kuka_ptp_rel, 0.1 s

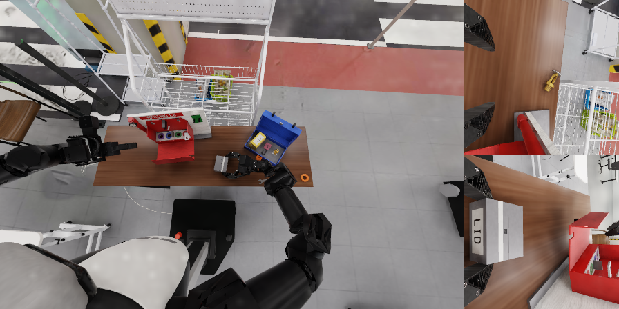R joints -23 -58 60 -75 -36 -21 53, 390 -198 62, 12 86 -50, 99 -14 0, 82. L joints -90 68 -110 -116 136 20 58, 458 272 157, 40 4 -92, 13 -99 1, 77. Camera 240 -253 854, 26 0 -97, 2 -100 0

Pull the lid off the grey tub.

R: PTP_REL {A1 -0.03, A2 0.02, A3 0.01, A4 0.00, A5 -0.14, A6 0.13, A7 0.16}
R: GRIP(41.5)
L: GRIP(76.7)
